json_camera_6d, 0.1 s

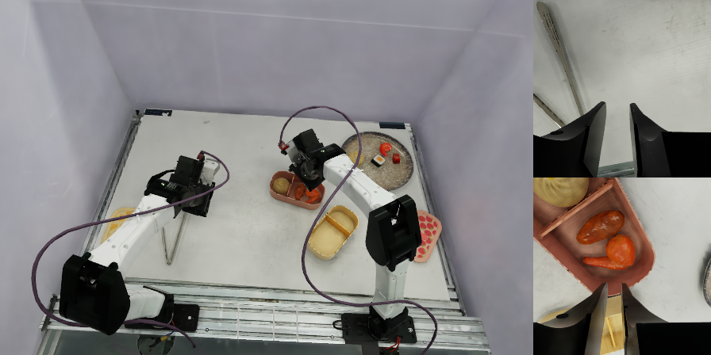R 143 22 1001, -9 16 98, 76 -63 17, 14. L -196 90 922, 13 7 99, 95 27 -15, 25. Camera 950, 3 -54 -84
{"right": {"position": [0.143, 0.022, 1.001], "rotation": [-0.647, -0.760, 0.068, 0.758, -0.630, 0.171], "gripper": 0.014}, "left": {"position": [-0.196, 0.090, 0.922], "rotation": [0.278, -0.960, 0.031, 0.952, 0.271, -0.145], "gripper": 0.025}}

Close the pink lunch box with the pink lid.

{"right": {"position": [0.203, 0.028, 0.988], "rotation": [-0.500, -0.844, 0.195, 0.850, -0.521, -0.077], "gripper": 0.014}, "left": {"position": [-0.196, 0.089, 0.921], "rotation": [0.278, -0.960, 0.030, 0.952, 0.271, -0.145], "gripper": 0.026}}
